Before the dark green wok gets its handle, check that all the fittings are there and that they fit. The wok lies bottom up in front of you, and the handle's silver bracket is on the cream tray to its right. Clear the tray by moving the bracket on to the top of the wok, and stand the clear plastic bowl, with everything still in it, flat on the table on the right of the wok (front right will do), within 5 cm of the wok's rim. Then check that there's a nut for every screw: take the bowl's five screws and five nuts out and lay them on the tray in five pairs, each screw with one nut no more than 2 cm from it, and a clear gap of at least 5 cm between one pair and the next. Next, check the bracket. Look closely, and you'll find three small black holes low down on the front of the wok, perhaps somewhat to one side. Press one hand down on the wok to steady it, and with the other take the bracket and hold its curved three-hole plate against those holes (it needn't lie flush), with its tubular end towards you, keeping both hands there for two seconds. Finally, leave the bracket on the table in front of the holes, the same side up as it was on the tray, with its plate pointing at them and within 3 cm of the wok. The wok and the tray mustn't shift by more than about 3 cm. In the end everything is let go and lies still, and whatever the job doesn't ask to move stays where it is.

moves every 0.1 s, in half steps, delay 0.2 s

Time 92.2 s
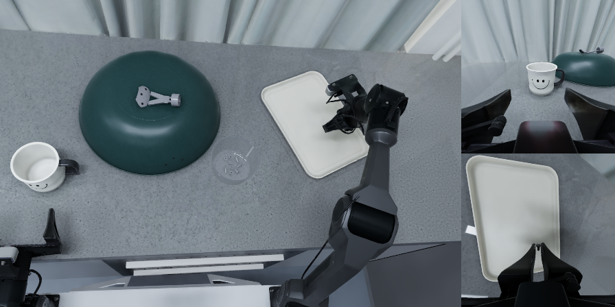C565 R608698361508594533588478541010 L423699292492512599600501508100

R512546508
R509546504497500496500
R507532503
R507520503
R505508503
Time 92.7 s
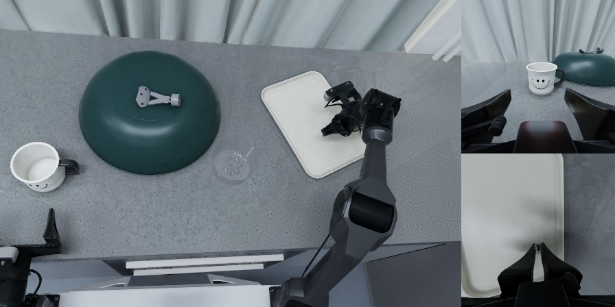C565 R609708362508595529589480541010 L423699292492512599600501508100

R506498501
R504494500504500495514
R504492500503500495512
R504492500503500495506
R504490500
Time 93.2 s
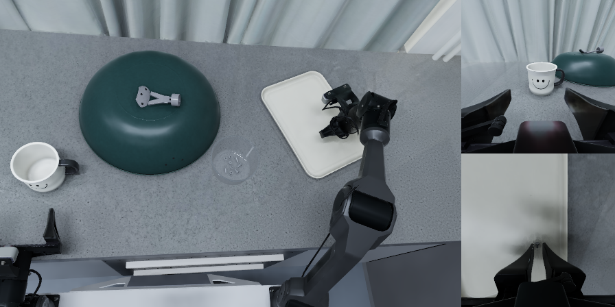C565 R609710362508595530589479541021 L423699292492512599600501508100

R503490499
R503490499
R504460497504500495500
R502430496507500494500
R476408484509490495500
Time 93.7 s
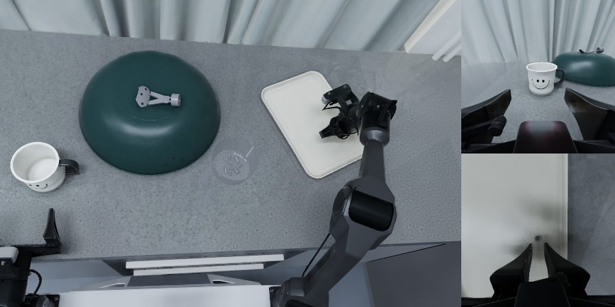C565 R609710362509595530589479541021 L423699292492512599600501508100

R451396472509482495500
R430422467506472496500
R414450466504468497500
R418476468500468500500
R417490465497470501500
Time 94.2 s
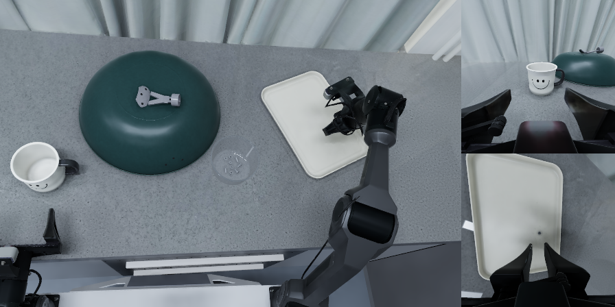C565 R602696358507594534583476551021 L423699292492512599600501508100

R415492464497468501500
R421492467497470501500
R419490466499470502500
R413492463497468501500
R420494464497470501500
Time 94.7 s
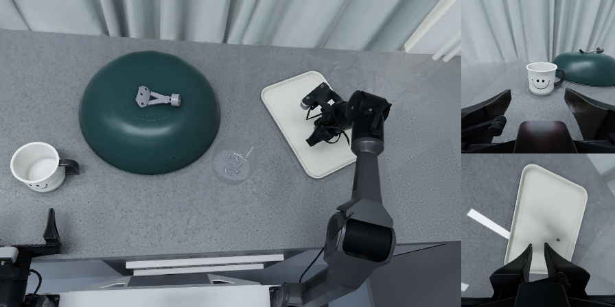C565 R586694352499595532570478568021 L423699292492512599600501508100

R418496463497470501500
R414496461497470501500
R421498462497470501500
R419498461496470503500
R415498460498468504500
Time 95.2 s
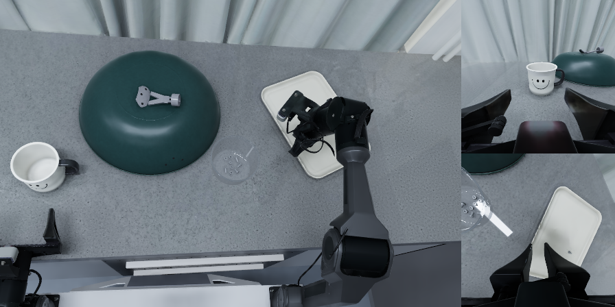C565 R570693346492595530554479581021 L423699292492512599600501508100

R421498462498470504500
R419498461499470502500
R415500460499468502500
R421502460497470501500
R419500461498470504500
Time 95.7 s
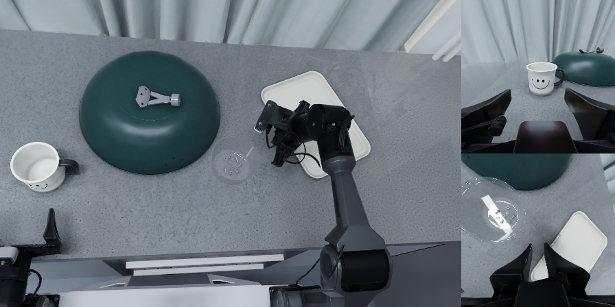C565 R555691339485595529536479591021 L423699292492512599600501508100

R417500460498470504500
R423502461498472504500
R426520460494472499500
R426536460488472497500
R438538468488478497500
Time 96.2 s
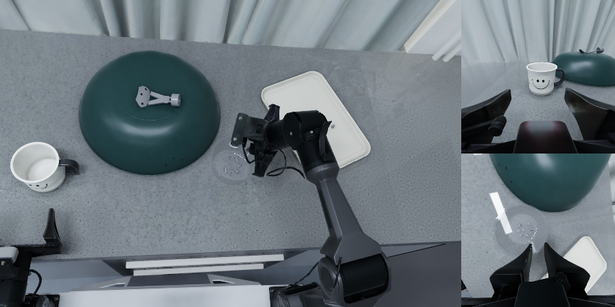C565 R538691332478594524515479597021 L423699292492512599600501508100

R460556477483486494500
R479568483479494492500
R488570488478498490500
R491562491482498491500
R493544492487500494500
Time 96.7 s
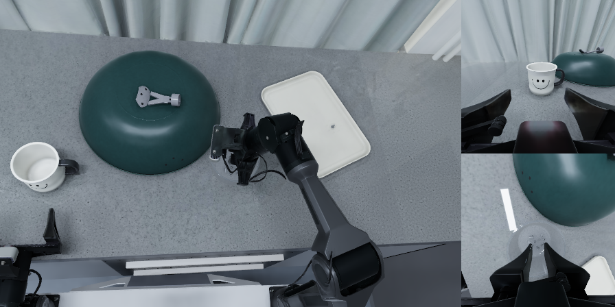C565 R531699329479597514507487599021 L423699292492512599600501508100

R495536491490500493500
R496534489490500493500
R498534490490500493500
R500534491489500495500
R501532489489500495500
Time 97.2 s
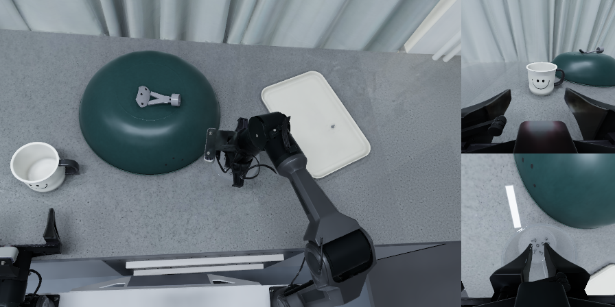C565 R530705329482598509507493600021 L423699292492512599600501508100

R499530488490500493500
R499530488490500493500
R499524488492500494500
R501518489493500497500
R501514489495498497500
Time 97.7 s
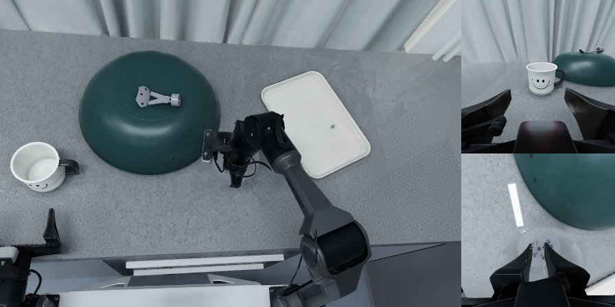C565 R530709329484599505507496600021 L423699292492512599600501508100

R501512489495498497500
R500512487495498497500
R500512487495498497500
R500512487495498497500
R500512487495498497500
R500510487495498497500
R500508491
R499506493
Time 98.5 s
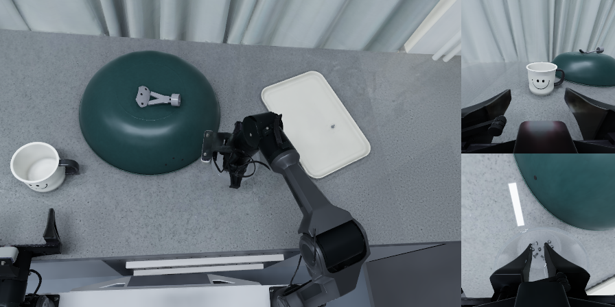C565 R530710328484599504507497600021 L423699292492512599600501508100

R499506493
R499504493
R501504494
R501504494
R501504494
R501504494
R501504494
R501504494
R501504494
R501504494
R502502496
R502502496
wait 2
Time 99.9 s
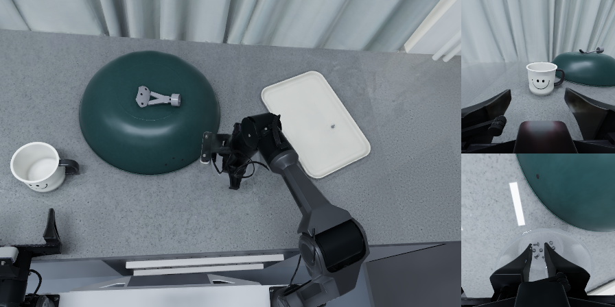C565 R530710328485599503506498600021 L423699292492512599600501508100

R500502496
R498506495498500499500
R500510496496500498500
R501510498
R501514498495502497500
R500514500
R500514500495502497500
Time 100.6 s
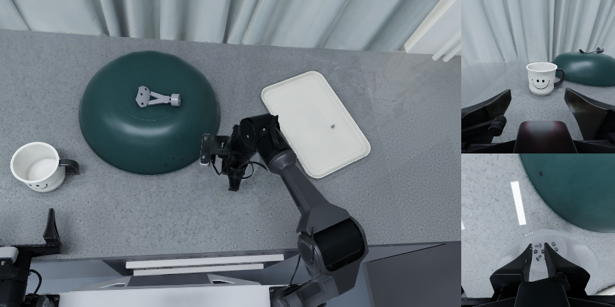C565 R530713327486599500506500600021 L423699292492512599600501508100

R500512500
R500512500496500498500
R502512501
R502508501
R502508501
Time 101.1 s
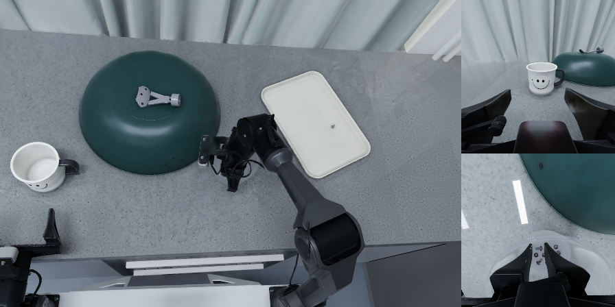C565 R530715327487599498507503600021 L423699292492512599600501508100

R500500500
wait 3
R499500502500500500495
R500500500500500500495
R500502500500500500492
R500500500500500500493
R500500500500500500494
R500500500500500500495
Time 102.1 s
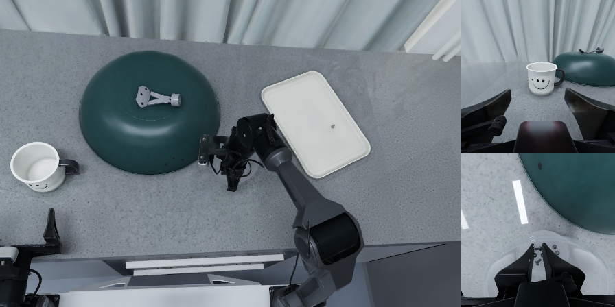C565 R530715327487599498507503600013 L423699292492512599600501508100

R500500500500500500495
R500500500500500500495
R500480500507500503506
R500460500513500506500
R507434503520500509500
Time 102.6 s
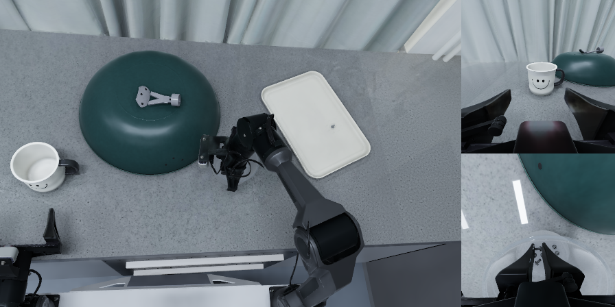C565 R530715327487599498507502600013 L423699292492512599600501508100

R514418504525500512500
R519406507531500515500
R525400512532500517500
R523414511528502516500
R516428512524502514500
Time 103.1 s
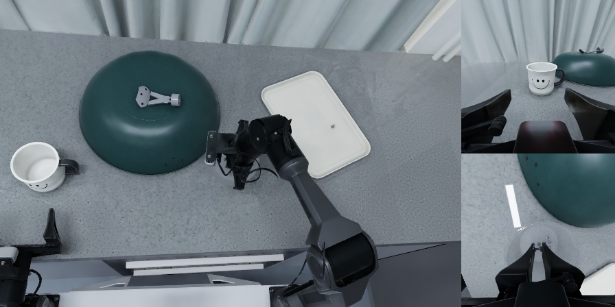C565 R532700328480597514506487599013 L423699292492512599600501508100

R508454511515502510500
R502472510510500507500
R499482511506502505500
R498484510506502505500
R498484510506502505500
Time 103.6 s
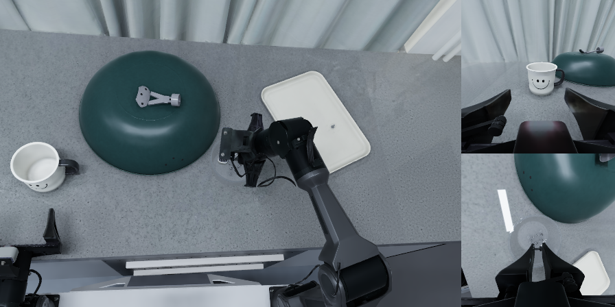C565 R535693328476595521506480598013 L423699292492512599600501508100

R498484510506502505500
R498484510506502505500
R498484510506502505500
R498484510506502505500
R498486508506502505500
R499492506
R499494506
R499498506
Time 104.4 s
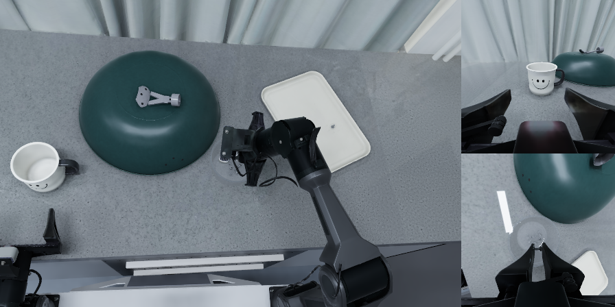C565 R535691328474594522507479597013 L423699292492512599600501508100

R497500505
R497500505
R497500505
R497500505
R497500505
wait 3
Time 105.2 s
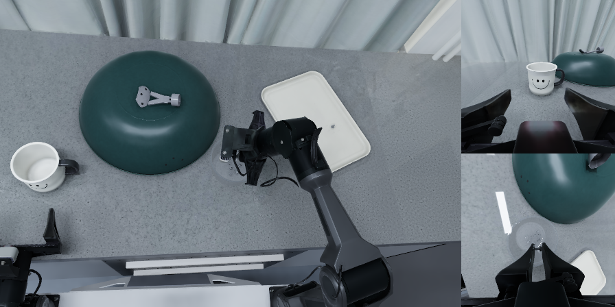C565 R534691329474594524508477597013 L423699292492512599600501508100

hold
hold
R521502517500510500500
R542502533499520502500
R560502551501530503500
R567502559503534504500
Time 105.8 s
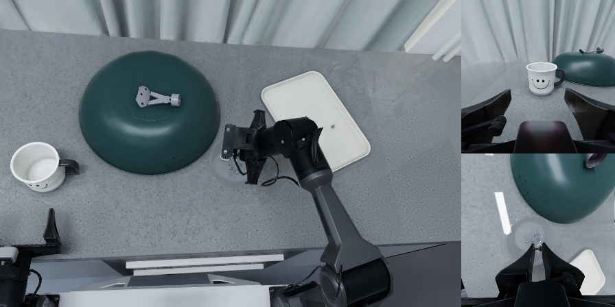C565 R537691331475593525511477597013 L423699292492512599600501508100

R558502554504530502500
R560500555504530502500
R564498557504532502500
R561498553504530502500
R565496555504530500500
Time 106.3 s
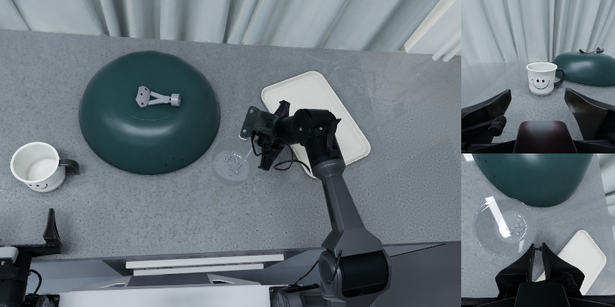C565 R549692342479593531533477591013 L423699292492512599600501508100

R568496557504532500500
R565494553504530500500
R567494554505532498500
R571492556505532498500
R567490554507530499500
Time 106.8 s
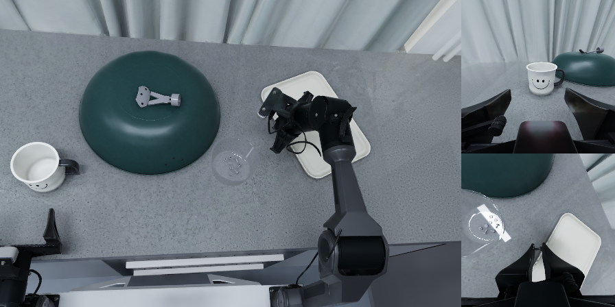C565 R561692352484592536552477582013 L423699292492512599600501508100

R570488553507532499500
R574486555507534499500
R569486551508530497500
R572484550508532497500
R575482551506532496500
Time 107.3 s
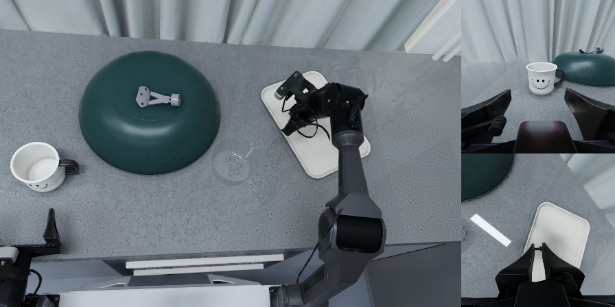C565 R575693364492591540571476567013 L423699292492512599600501508100

R571478547506530496500
R572478543506532496500
R574476544508534497500
R570474540508532497500
R569488537508530497500
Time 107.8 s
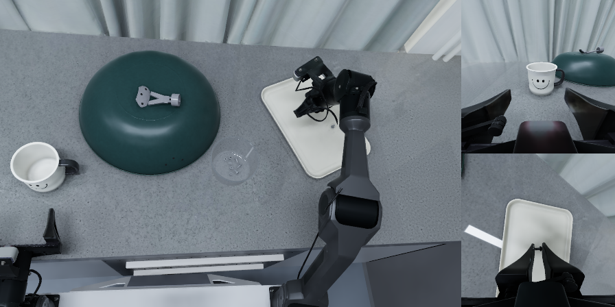C565 R588694375501590543583476549013 L423699292492512599600501508100

R567500536506530496500
R552522527500522496500
R535536515495514496500
R521530503494506495500
R518518500495502496500
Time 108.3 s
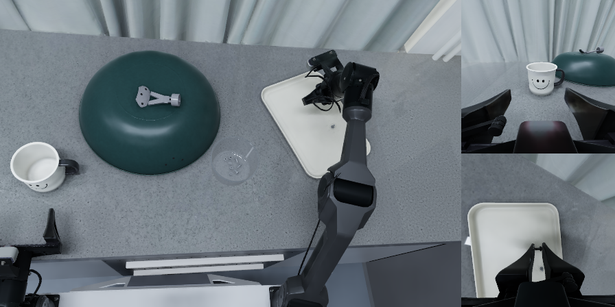C565 R596703382506592539590479537013 L423699292492512599600501508100

R516504499501502494500
R515494501503500493500
R513482500506502492500
R513474500508500493500
R513470500508500493514
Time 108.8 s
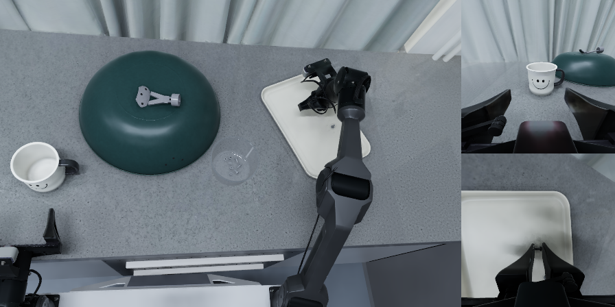C565 R596711382505594534591481538013 L423699292492512599600501508100

R513466500508500493506
R513462500508502493500
R513462500508502493500
R513462500508502493500
R513462500508500493500
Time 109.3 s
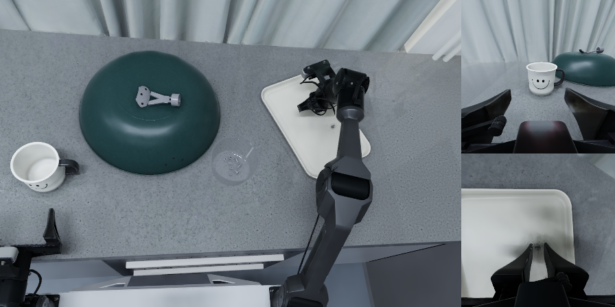C565 R596712382505594534591481538019 L423699292492512599600501508100

R513462500508500493500
R510434498512500493500
R511404496517502493500
R487386476518502495495
R466384455514502498495
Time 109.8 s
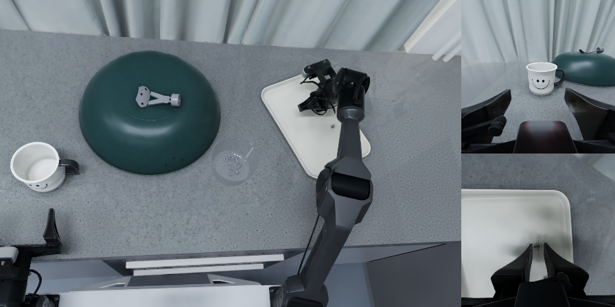C565 R596708382506593537590479537019 L423699292492512599600501508100

R446418441505500503495
R433454437497500505500
R430480438495500506500
R430488438494500508500
R429488440494500508500
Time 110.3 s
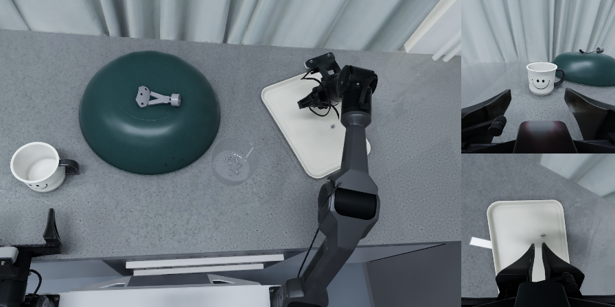C565 R587695372504592539591481536013 L423699292492512599600501508100

R430486442497500507500
R430488442497500507500
R430490442496500509500
R430492442496500509500
R430492442496500509500
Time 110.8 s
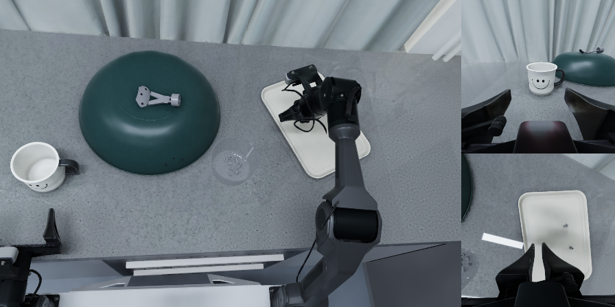C565 R573694360499594534592488536013 L423699292492512599600501508100

R428494441496500509500
R428496441495500511500
R429498440495500511500
R431500441493500510500
R431500441493500510500
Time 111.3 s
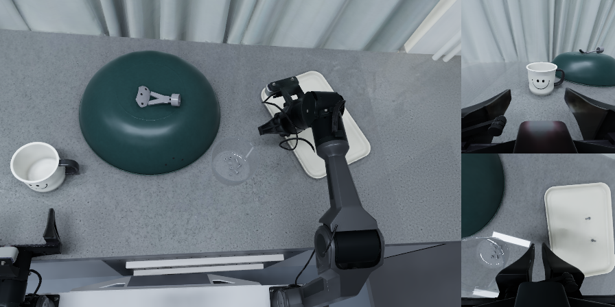C565 R559692348493595531593496536013 L423699292492512599600501508100

R430500442493500510500
R429502440493500510500
R429504440491500509500
R433518441488502507500
R434532442482502505500
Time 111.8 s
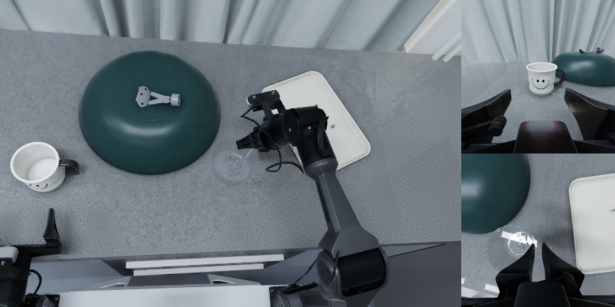C565 R544691336486595528593503535013 L423699292492512599600501508100

R445536447481500502500
R465552461479500497500
R483562474479500492500
R494568484478500490500
R497564488480498491500
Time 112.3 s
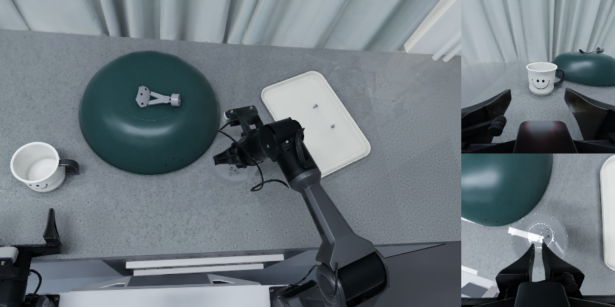C565 R534696327484597519594509534013 L423699292492512599600501508100

R499546493486498491500
R499540493488498492500
R499538493488498492500
R502538492488498492500
R502538492488498492500
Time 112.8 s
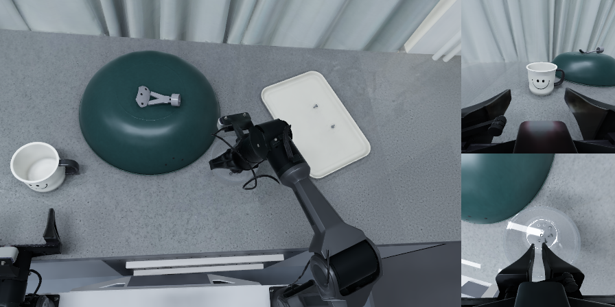C565 R534704326487598512594508533013 L423699292492512599600501508100

R502536492488498492500
R502534492488498492500
R502534490488498492500
R504528491490498493500
R504524491492498494500
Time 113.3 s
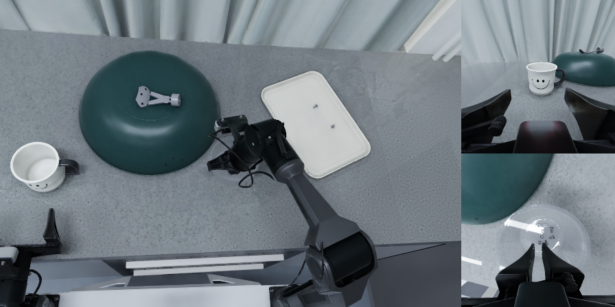C565 R533708326489599508594508532013 L423699292492512599600501508100

R504518491494496495500
R504516491494496495500
R505516489494496495500
R505516489494496495500
R503516488494496495500
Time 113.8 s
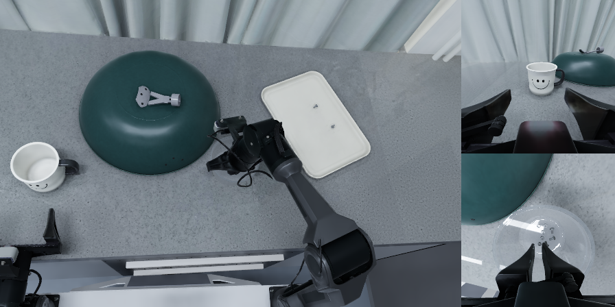C565 R533709326489599508594508532013 L423699292492512599600501508100

R502514490494496495500
R502514490494496495500
R504514491494496495500
R504514491494496495500
R504514491494496495500
R502514490494496495500
R502514490494496495500
R504512491494498495500
R504512491495498496500
R504510491495498496500
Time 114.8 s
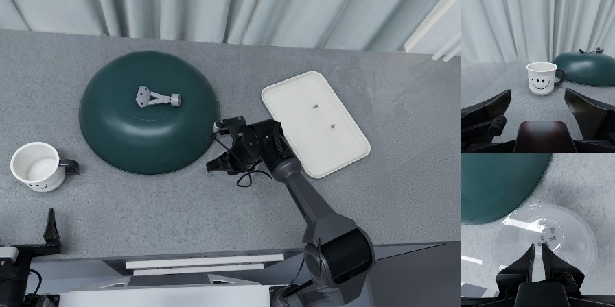C565 R533710325489599507594508532013 L423699292492512599600501508100

R504510491495498496500
R503510493495498496500
R503510493495498496500
R503510493495498496500
R505510494495498496500
R505510494495498496500
R505508494495498496500
R505506494
R505506494
R505506494
R505506494
R505506494
R503504493
R503502495
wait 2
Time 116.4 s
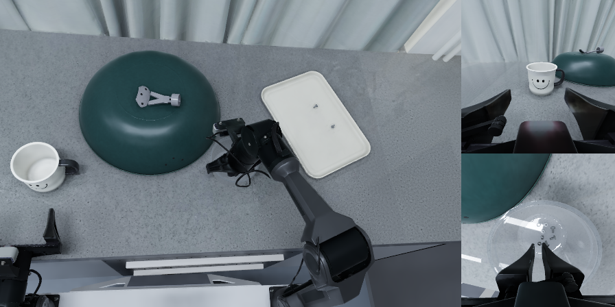C565 R534711325491599505594507532013 L423699292492512599600501508100

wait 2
R504504497
R504508495498500499500
R504512495496500498500
R504516497495500497500
R503514499
R503516499
R503514499496498498500
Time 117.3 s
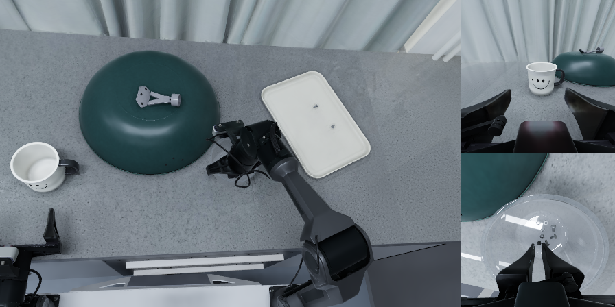C565 R534713324492600503594507532013 L423699292492512599600501508100

R500516500496498498500
R500516500496500498500
R500516500496500498500
R502516501496500498500
R500500500500500500500
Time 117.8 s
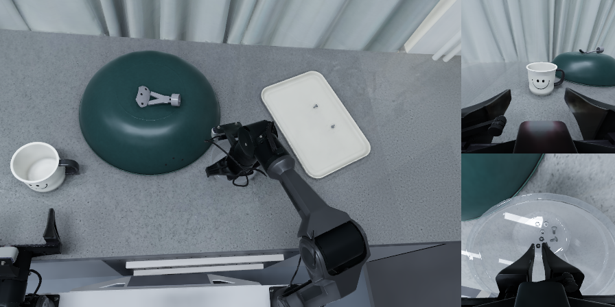C565 R534715324493600500594506533013 L423699292492512599600501508100

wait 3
R502502501500500500495
R500502500500500500495
R500502500500500500495
R500502500500500500495
R500502500500500500495
R500502500500500500506
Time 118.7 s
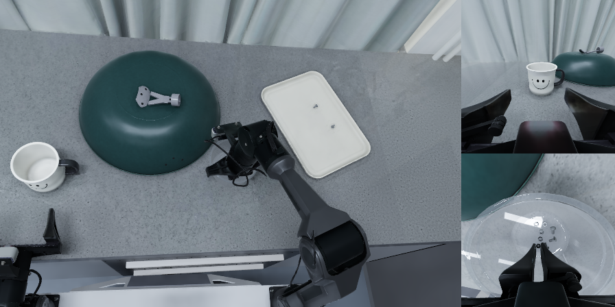C565 R534715324494600500594506533008 L423699292492512599600501508100

hold
R500482500505500503500
R500462500511500505500
R500440500518500509500
R500422500523500513500
